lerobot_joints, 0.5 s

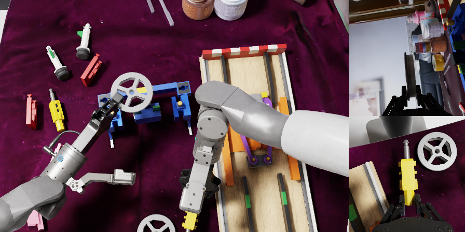R joints 89 13 -126 -76 25 -30 62, 284 -28 64, -49 9 -87, 19 98 0, 18. L joints -47 65 99 -106 25 20 42, 463 151 192, 84 -54 5, 8 3 -100, 15. Camera 126 13 1113, 32 2 -95, 6 -100 0
{"right_j1.pos": 89.2, "right_j2.pos": 13.2, "right_j3.pos": -126.2, "right_j4.pos": -76.3, "right_j5.pos": 24.8, "right_j6.pos": -30.1, "right_j7.pos": 62.1, "right_grip.pos": 25, "left_j1.pos": -47.4, "left_j2.pos": 64.6, "left_j3.pos": 99.2, "left_j4.pos": -105.8, "left_j5.pos": 25.2, "left_j6.pos": 20.0, "left_j7.pos": 41.9, "left_grip.pos": 21}

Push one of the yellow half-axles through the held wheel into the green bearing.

{"right_j1.pos": 90.1, "right_j2.pos": 18.7, "right_j3.pos": -125.9, "right_j4.pos": -71.4, "right_j5.pos": 31.3, "right_j6.pos": -27.4, "right_j7.pos": 63.4, "right_grip.pos": 0, "left_j1.pos": -41.5, "left_j2.pos": 56.5, "left_j3.pos": 95.3, "left_j4.pos": -107.4, "left_j5.pos": 12.5, "left_j6.pos": 25.2, "left_j7.pos": 48.4, "left_grip.pos": 0}
